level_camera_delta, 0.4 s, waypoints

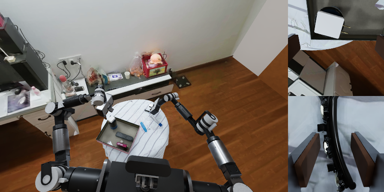R 93 1145 724, -39 91 15, 35 0 94, 29. L -247 929 554, 0 100 0, -34 0 -94, 74. Camera 1165, 2 78 62, 100 -3 0

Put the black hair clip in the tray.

R500437500500500500471 L500500500500500500501
